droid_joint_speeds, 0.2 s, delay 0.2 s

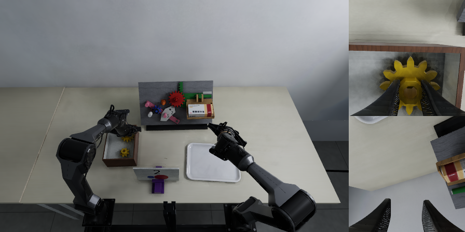R joints 44 72 -49 -46 51 -90, 307 -239 230, 69 -21 -70, 44 88 17, 37. L joints -16 104 -62 3 43 -19, 354 230 80, 21 1 -98, 8 -100 0, 25. Camera -168 -41 1030, 56 3 -83, 4 -100 -1

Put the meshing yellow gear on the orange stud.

[0.00, 0.00, 0.00, 0.00, 0.00, 0.00, 0.61, -0.07, -0.22, -0.30, 0.05, 0.47, 0.03, 1.00]
